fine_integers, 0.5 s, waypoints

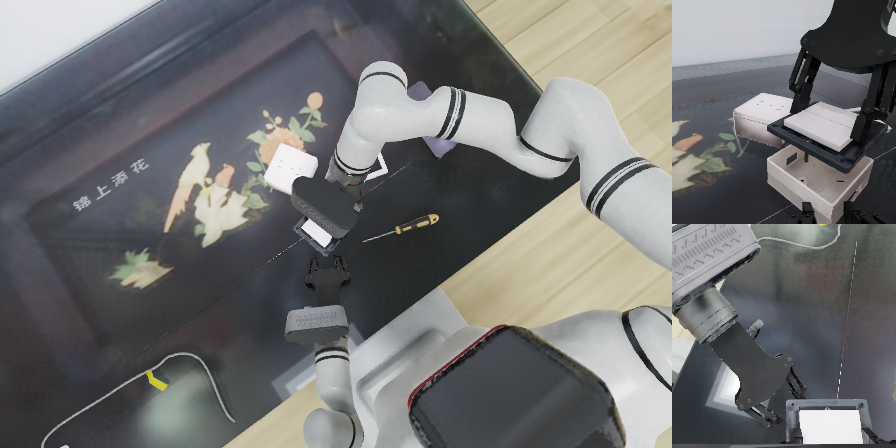R 336 -10 100, -9 36 -93, 97 24 0, 57. L 294 16 21, 75 -45 -49, -51 -86 0, 32. Camera 209 52 841, 15 -11 -98, -58 -81 0
33597,-1012,9993,-17347,-22227,-3303,5688,29382,1601,2145,24157,-6644,14029,3165

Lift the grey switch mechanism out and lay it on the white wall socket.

38928,-1586,10042,-22182,-18185,-4313,1588,28758,2353,5715,23686,-7543,13686,6550
